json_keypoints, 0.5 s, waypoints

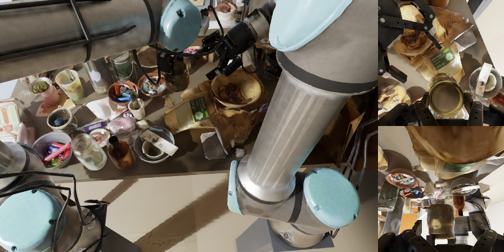R 405 -77 208, -29 84 -45, -95 -31 2, 88. L 389 -2 231, 0 0 -100, -91 42 0, 64. Camera -123 -10 724, 53 -3 -85, -8 -100 -1
{"right": {"points": [439.8, -178.2, 262.7, 456.0, -60.1, 207.0, 353.8, -93.9, 209.6]}, "left": {"points": [389.0, -2.5, 350.6, 350.8, 15.5, 230.7, 426.8, -20.0, 230.5]}}

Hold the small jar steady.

{"right": {"points": [450.7, -169.5, 246.3, 463.8, -45.1, 205.5, 362.3, -80.8, 206.0]}, "left": {"points": [389.5, -2.9, 351.1, 369.6, 6.5, 231.2, 409.1, -12.0, 231.1]}}
